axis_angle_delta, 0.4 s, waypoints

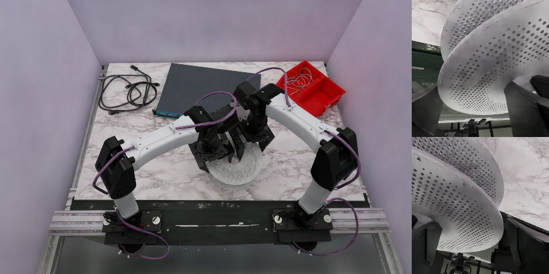R 211 -116 158, -9 15 -99, 38 -91 -17, 87. L 162 -2 158, 6 -14 -99, 38 -91 15, 75. Camera -173 39 965, 48 0 -88, -1 -100 0

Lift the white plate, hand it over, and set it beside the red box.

right position: -0.1 -0.1 0.1; rotation: 0.20 -0.68 -0.70 0.8
left gripper: 3.4
